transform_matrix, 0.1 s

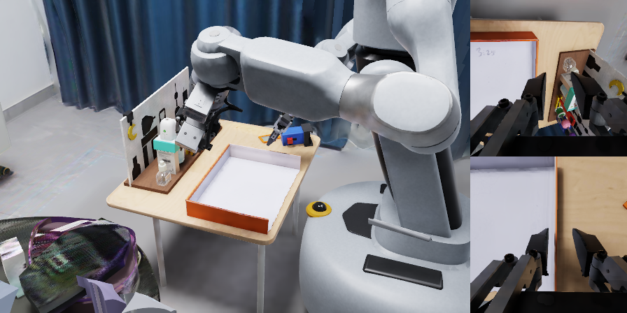R 298 -65 78, 48 2 -88, 0 -100 -2, 28. L 386 270 213, 40 -27 -88, 92 15 37, 30. Camera -54 1102 756, 32 -80 -51, -93 -36 -1
right matrix: 0.876 0.004 0.481 0.298 -0.005 -1.000 0.017 -0.065 0.481 -0.017 -0.876 0.078; gripper: 0.028
left matrix: -0.032 0.915 0.401 0.386 0.951 0.152 -0.270 0.270 -0.308 0.373 -0.875 0.213; gripper: 0.030

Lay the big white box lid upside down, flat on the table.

right matrix: 0.869 0.015 0.494 0.297 0.010 -1.000 0.011 -0.061 0.494 -0.005 -0.869 0.073; gripper: 0.029
left matrix: -0.032 0.915 0.402 0.386 0.951 0.151 -0.268 0.271 -0.306 0.374 -0.875 0.213
